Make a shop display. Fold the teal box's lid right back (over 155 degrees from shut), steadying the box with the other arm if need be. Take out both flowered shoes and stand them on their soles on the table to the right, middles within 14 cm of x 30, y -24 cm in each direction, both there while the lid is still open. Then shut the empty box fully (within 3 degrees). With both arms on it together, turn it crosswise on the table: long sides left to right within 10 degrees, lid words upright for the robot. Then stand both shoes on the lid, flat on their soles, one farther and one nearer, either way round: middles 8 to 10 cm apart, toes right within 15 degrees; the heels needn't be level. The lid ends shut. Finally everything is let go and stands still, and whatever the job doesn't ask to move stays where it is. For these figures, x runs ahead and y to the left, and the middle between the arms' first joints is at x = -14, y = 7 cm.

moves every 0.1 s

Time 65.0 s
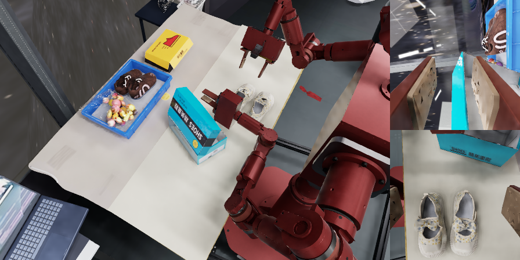C558 R552702443467583456420500560075e607704463 L507711424421496562488599492025e532713315

L500491501509502486500
L500491500509502486500
L501490500509503486500
L500490499509502486500
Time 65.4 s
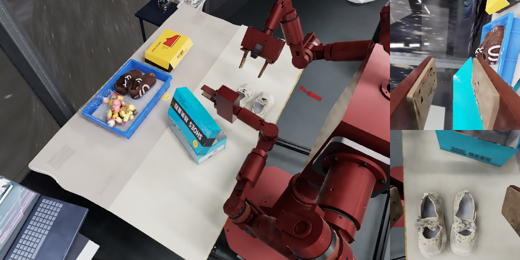C558 R552702443467583456420500560075e607704463 L506705424424504565512599508025e531714313

L497490498509501486500
L495489497509501486500e491497498
L493488495509500486500e489496498
L488486493509499486500
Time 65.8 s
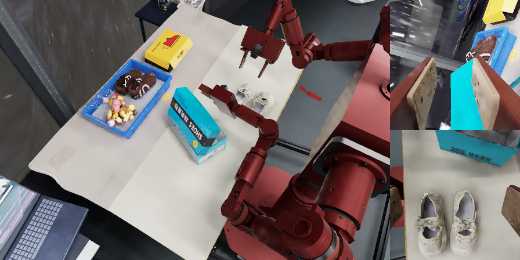C558 R552702443467583456420500560075e607704463 L505701423426511566532593519025e529714312

L486485491508499485500
L486485490508499485500
L485485490508498486500
L485485490508498486500e489495499
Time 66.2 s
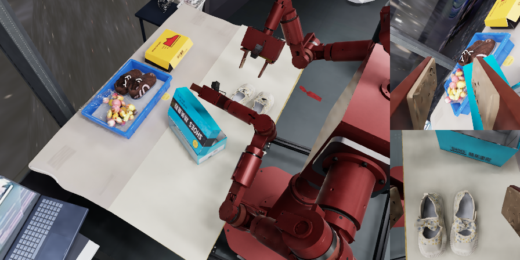C558 R552702443467583456420500560075e607704463 L498694418428521567553578533025e527713311

L486484490509498485500e487493499
L485484490508498486500
L485485490508499486500
L485485490509499485500
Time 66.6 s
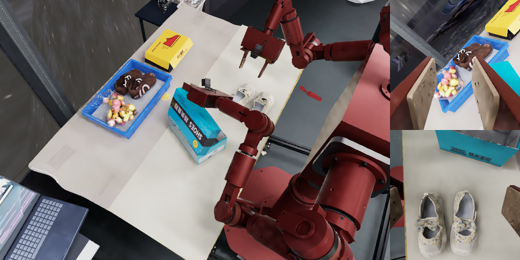C558 R552702443467583456420500560075e607704463 L491687413432528568567560543025e523711311

L486485491508498485500
L493491495504499492500e490493501
L499497499e490495498
hold
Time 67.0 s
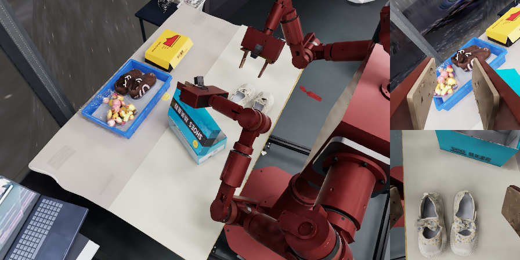C558 R552702443467583456420500560075e607704463 L488683411434531568572550548025e520710311

hold
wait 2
L499502500e499500500
L495506501499500497500e495497500
L489511500497499494500e489492500
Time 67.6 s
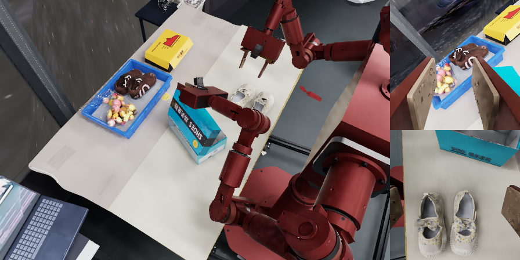C558 R552702443467583456420500560075e607704463 L487686412435534568574548547025e519709311

L484514499495499492500e484488500
L479516498494498490500e480484500
L476517496494497488500e477481499
L476517493493497487500e476478498
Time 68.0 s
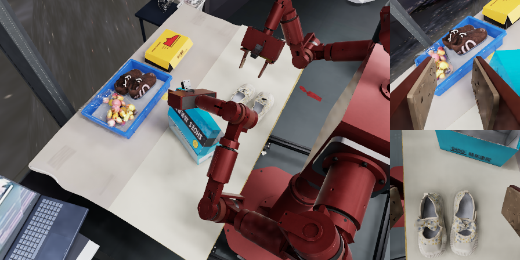C558 R552702443467583456420500560075e607704463 L478694411440551562580540545025e510701310

L476514489493496485500e474475497
L477510487494496484500e474473496
L479506485495496483500e475472495
L483501483495495482500e476470495
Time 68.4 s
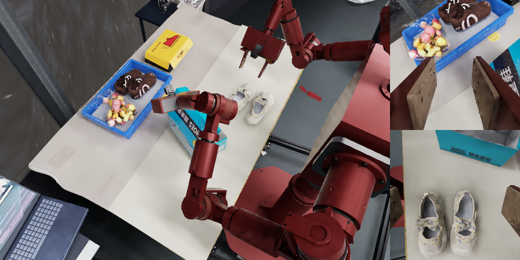C558 R552702443467583456420500560075e607704463 L469699404452570553585522547025e499690308

L487496482496495482500e478469494
L491491483498495483500e480470493
L494488484498496484500e483472493
L498485485499497485500e485474493
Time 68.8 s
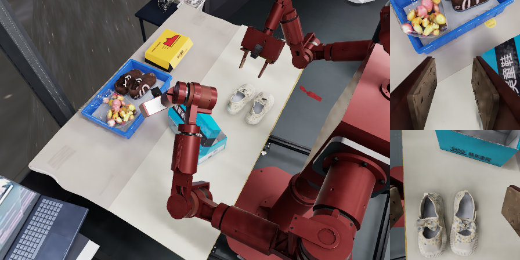C558 R552702443467583456420500560075e607704463 L465695397469583547585502553025e491678306

L500484488500497487500e488477493
L501486490500498490500e491482494
L502489493500499493500e494487495
L501493496500500496500e496492497
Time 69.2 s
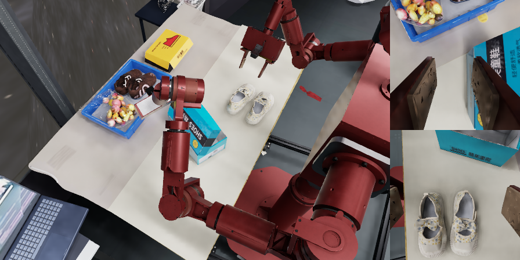C558 R552702443467583456420500560075e607704463 L466690393479586546583491555025e487671303

L500497498e499497499
hold
hold
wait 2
R497500499e500500499
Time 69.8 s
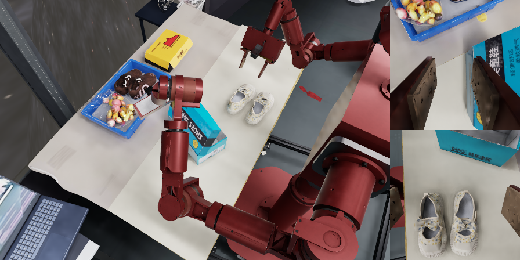C558 R552702443467583456420500560075e607704462 L466690393480587546583490555025e487670303

R488500493498501502500e499500497
R475499486497503503500e497501493
R465498480496505504500e494499490
R457497474495506506500e494500487
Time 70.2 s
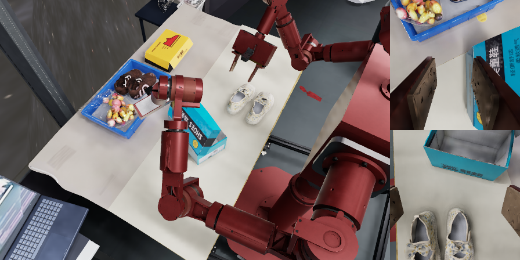C558 R539701436460579454423499564075e605704459 L466690393480587546583490555025e487670303

R452497469495507506500e493499486
R449497465494508506500e492499484
R448495462493508507500e492499483
R449495461493508508500e493499483
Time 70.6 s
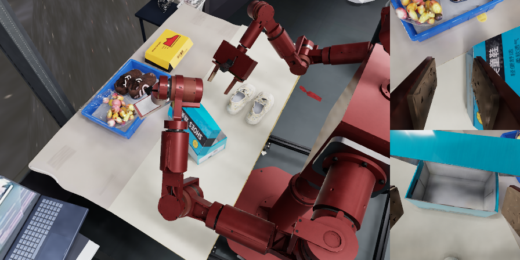C558 R517699420446569452432499574075e602703453 L466690393480587546583490555025e487670303

R452495462494508508500e493498483
R457495463494507507500e493498483
R462495466494506506500e494498484
R468495470495506506500e495498487
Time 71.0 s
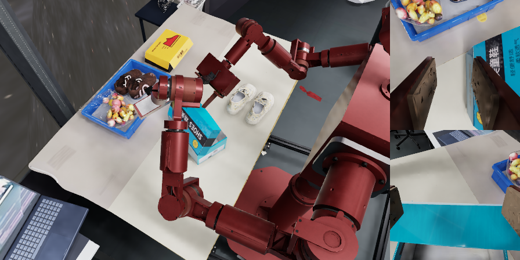C558 R500698407436560453440499580075e600702446 L466690393480587546583490555025e487670303

R475496475496505505500e497499489
R483497482497503504500e498499492
R490498490498501503500e499500496
R497499496e500500498
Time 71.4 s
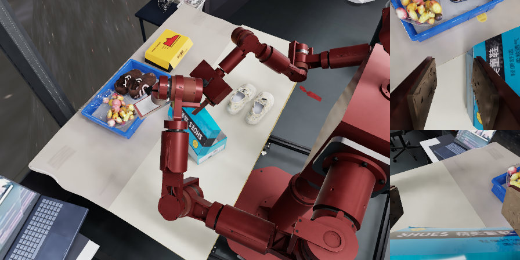C558 R492696399429553453445500583075e599702443 L466690393480587546583490555025e487670303

R500500499
hold
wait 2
R503512505e507508502
R512541517e525527506
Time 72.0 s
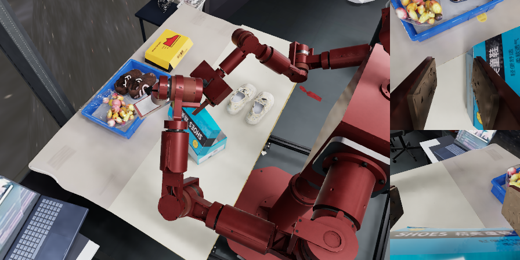C558 R492697399429552453444499583075e599703443 L466690393480587546583490555025e487670303

R526572526499501500500e548545509
R539588527e564551508
R544582522e563542504
R533554513500500498500e544525501
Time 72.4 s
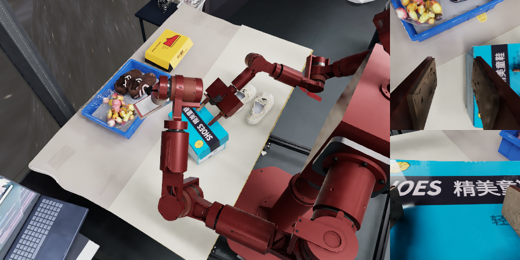C558 R508733410429553453445500583075e624723446 L466690393480587546583490555025e487670303

R515522504e517509500
R503503500
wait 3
R500501500e500500500
R500503500e501501499
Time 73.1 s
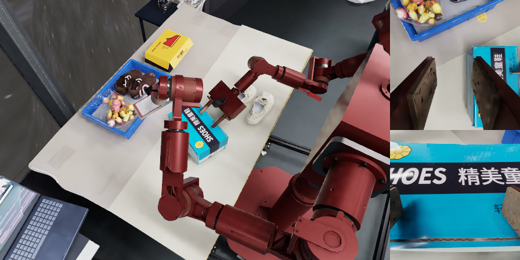C558 R510736410429553453445500583075e628725446 L466690393480587546583490555025e487670303

R500503500e501501499
Re501500500
hold
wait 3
R500501500e501500500
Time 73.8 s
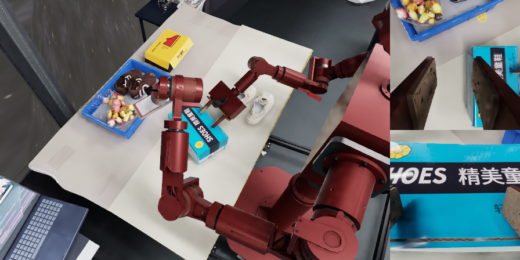C558 R510736410429553453445499583075e628725446 L466690393480587546583490555025e487670303

R500503500e501501499
R500503500e501501499
R500502500e501500500
hold
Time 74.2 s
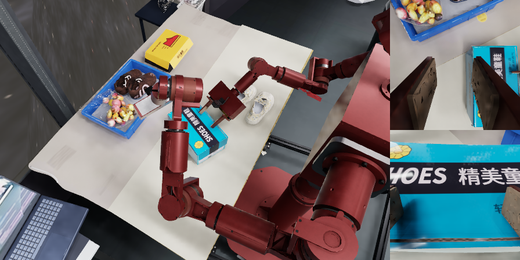C558 R510736410429552453444499583075e628725446 L466690393480587546583490555025e487670303

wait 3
R501491500
R501480500
R510473507
R520469514
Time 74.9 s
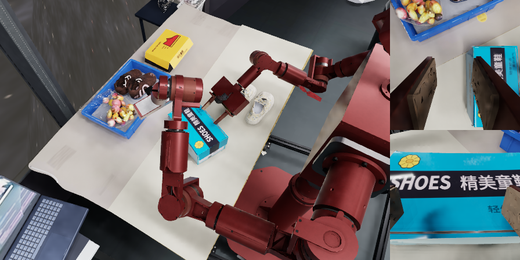C558 R514729412430553453445501583075e627724448 L466690393480587546583490555025e487670303

R513483510
R503497503
hold
hold
R501497499501499500500e499499505
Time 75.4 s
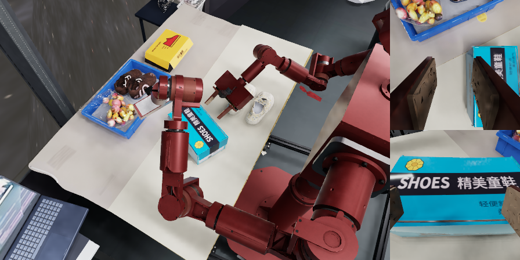C558 R516726414430554453444500583075e628724451 L466690393480587546583490555025e487670303

R507490495502495501500e498495518
R516484492503490502500e498490535
R525485492504486500500e498484547
R533490495505485497500e498479552
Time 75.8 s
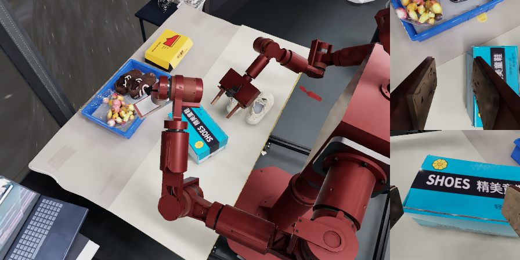C558 R525720410438556444431497573075e627719465 L466690393480587546583490555025e487670303

R538496498505486495500e501476551
R539502502505488493500e504475546
R533504506504491493500e504478536
R521503506502495495500e504486521
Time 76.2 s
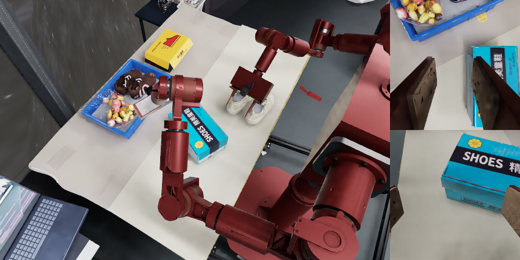C558 R539720411453564439421500561075e628710483 L466690393480587546583490555025e487670303

R508501503e502495508
hold
hold
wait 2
L500513504500499499500e502508500
